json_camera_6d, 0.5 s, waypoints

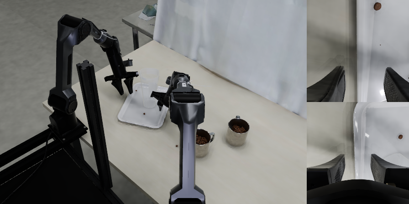R 56 32 1321, -18 50 84, -93 -38 3, 41. L -121 -49 1404, 28 90 35, 89 -9 -45, 40. Camera 967, 0 -73 -68
{"right": {"position": [0.056, 0.032, 1.321], "rotation": [-0.333, 0.777, -0.534, -0.926, -0.377, 0.028], "gripper": 0.041}, "left": {"position": [-0.121, -0.049, 1.404], "rotation": [0.374, -0.435, 0.819, 0.886, -0.094, -0.455], "gripper": 0.040}}

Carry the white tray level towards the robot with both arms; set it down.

{"right": {"position": [0.049, 0.050, 1.339], "rotation": [-0.327, 0.776, -0.540, -0.927, -0.374, 0.024], "gripper": 0.040}, "left": {"position": [-0.113, -0.030, 1.418], "rotation": [0.368, -0.439, 0.820, 0.888, -0.096, -0.450], "gripper": 0.040}}
